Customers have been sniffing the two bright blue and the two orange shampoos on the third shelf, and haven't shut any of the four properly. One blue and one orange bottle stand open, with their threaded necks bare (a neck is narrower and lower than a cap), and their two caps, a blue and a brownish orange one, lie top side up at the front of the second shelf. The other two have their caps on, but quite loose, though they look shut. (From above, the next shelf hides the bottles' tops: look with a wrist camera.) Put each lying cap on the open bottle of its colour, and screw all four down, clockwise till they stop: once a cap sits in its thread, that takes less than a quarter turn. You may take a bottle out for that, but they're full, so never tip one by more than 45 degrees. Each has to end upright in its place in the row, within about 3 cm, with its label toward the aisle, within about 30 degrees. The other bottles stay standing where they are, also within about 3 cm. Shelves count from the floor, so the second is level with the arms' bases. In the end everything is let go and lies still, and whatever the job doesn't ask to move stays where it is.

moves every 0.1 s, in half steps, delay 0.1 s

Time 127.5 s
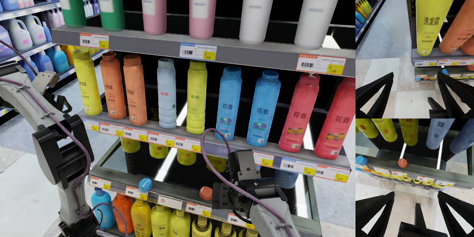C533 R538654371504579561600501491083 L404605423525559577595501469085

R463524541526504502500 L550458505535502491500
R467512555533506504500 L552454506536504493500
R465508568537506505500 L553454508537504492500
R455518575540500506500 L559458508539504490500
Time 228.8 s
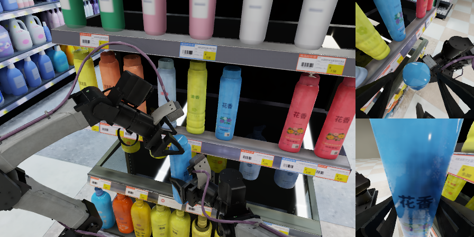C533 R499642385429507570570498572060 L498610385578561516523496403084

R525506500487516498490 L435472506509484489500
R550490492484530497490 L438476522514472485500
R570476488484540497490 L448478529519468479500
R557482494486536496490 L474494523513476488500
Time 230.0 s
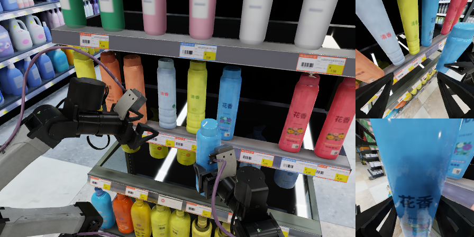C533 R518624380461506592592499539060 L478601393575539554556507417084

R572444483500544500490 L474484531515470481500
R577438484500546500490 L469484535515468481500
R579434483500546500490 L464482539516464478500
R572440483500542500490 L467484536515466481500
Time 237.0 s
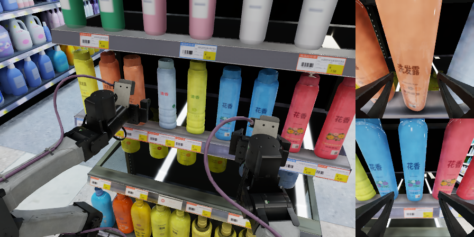C533 R552603384531503595595500469084 L465601430531502595595501469084

R496480480508502499500
R498474480511502501500
R498472482513502500500
R500476485511502501500
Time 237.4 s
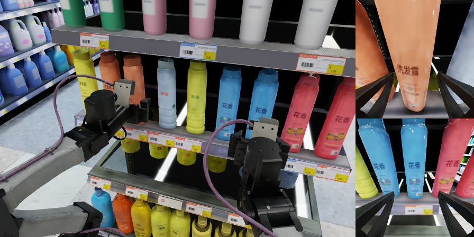C533 R551603381530502595595500470084 L465601430532502595595500468084

R501480489508502499500
R502484493506504500500
R503484495506502500500
R503484495506502500500
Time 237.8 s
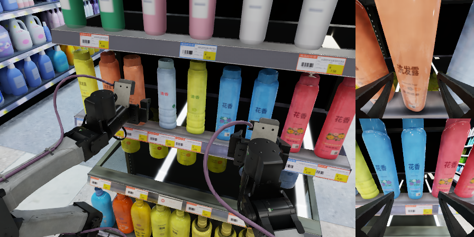C533 R551602381531501595595501469084 L465601430532502595595500468084

R503484495506502500500
R501484496
R503484495
R501486497
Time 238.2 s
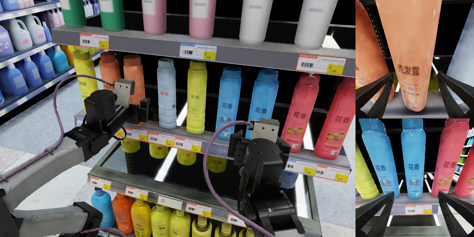C533 R551602380531501595595501469084 L465601430532502595595500468084

R499486498
R499488498
R499492498
R499494498
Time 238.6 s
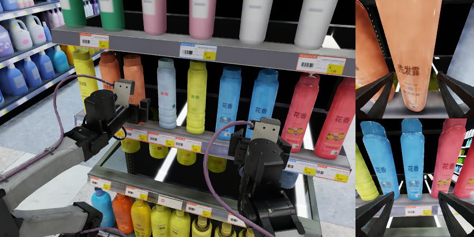C533 R551601380532499595595501468084 L465601430532502595595500468084

R499494498
R497496499
hold
hold
hold
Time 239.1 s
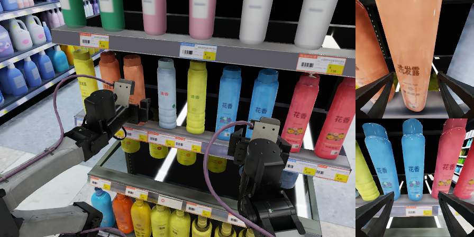C533 R551600380531499595595501469084 L465601430532502595595500468084

hold
hold
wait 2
L502490512502500499500
L501480523504500499500
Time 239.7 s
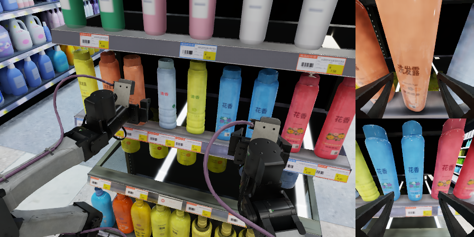C533 R551600380531498595595502469084 L465601430531502595595500469084

L503484524
L507484521503502497500
L509486514502502499500
L507482508
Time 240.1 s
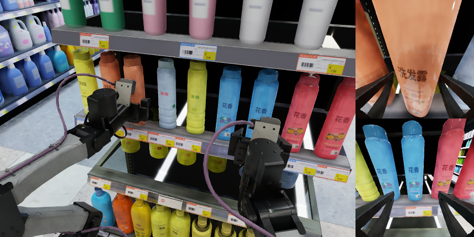C533 R551600380531498595595502469084 L465603434530505595595501470084

L505474503505502496500
L504476501505502496500
L504476501505502496500
L503478501505502496500
L503478501505502496500
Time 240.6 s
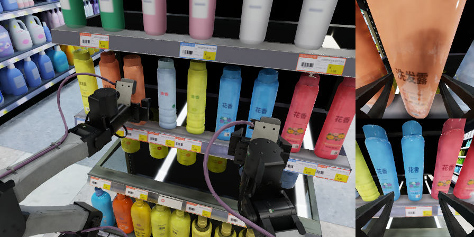C533 R551600380531498595595502469084 L465603434530505595595501469084

L503480501506502498500
L503486501
L503492501
L501496502
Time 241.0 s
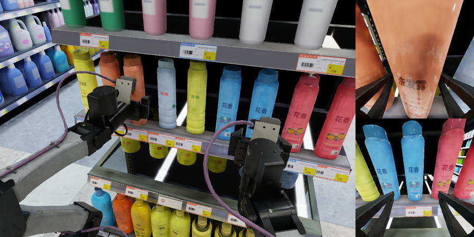C533 R551600380531498595595502469084 L465601435531503595595501469084

hold
hold
hold
hold
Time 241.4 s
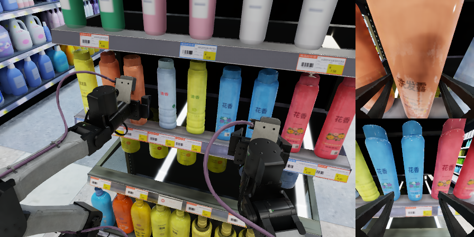C533 R551600380531498595595502469084 L465600435531503595595500468084

hold
R497500499496496499500 L500502500500500500460
R492500496493492498500 L500502500500500500460
R482506497486484496500 L500502500500500500460
